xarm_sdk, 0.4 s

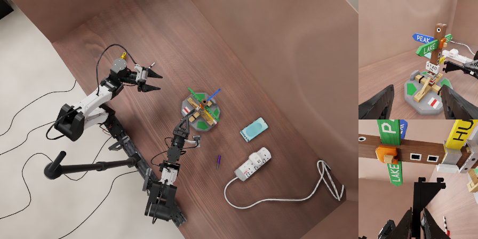R 313 -2 177, 81 58 -4, 2 -9 -100, 8. L 305 198 238, 71 -70 -10, -70 -71 5, 51. Camera 181 -132 1406, 8 12 -99, 81 -58 0
right.set_servo_cartesian([313.3, -2.5, 177.2, -92.4, -5.0, -54.1])
right.set_gripper_position(72)
left.set_servo_cartesian([305.4, 198.2, 238.3, 155.8, -83.7, -20.5])
left.set_gripper_position(452)

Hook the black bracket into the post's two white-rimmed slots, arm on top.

right.set_servo_cartesian([328.9, -17.8, 187.6, -90.1, 0.2, -53.9])
right.set_gripper_position(0)
left.set_servo_cartesian([305.4, 198.1, 238.1, 156.1, -83.6, -20.7])
left.set_gripper_position(460)
